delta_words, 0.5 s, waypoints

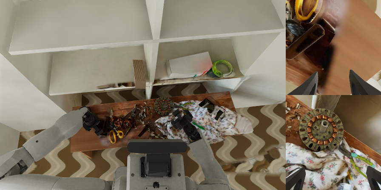R 243 1191 432, -23 63 74, 77 -34 53, 89. L -310 1205 362, 1 100 -3, -73 -2 -68, 45. Camera 1335, 1 90 44, 100 -1 0

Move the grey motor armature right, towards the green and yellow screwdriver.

R left 21 up 18 away 21 tipnear 5 ccw 17 tipright 15 close 9 L right 2 away 1 tipaway 0 open 1
